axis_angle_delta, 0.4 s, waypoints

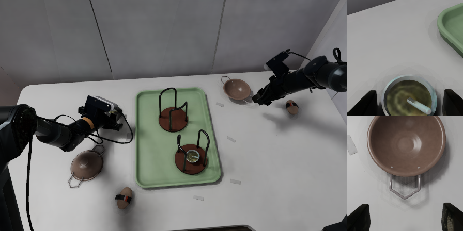R 469 -308 89, 42 28 -86, 57 -82 1, 60. L 487 202 21, 75 -44 -50, -51 -86 -1, 53. Camera -10 24 699, 56 -4 -83, -8 -100 0

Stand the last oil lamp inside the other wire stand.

right position: -0.1 0.1 0.0; rotation: -0.84 -0.02 0.55 0.2; gripper: 6.0
left position: 0.0 0.0 1.5; rotation: 0.33 -0.93 0.18 0.2; gripper: 3.0
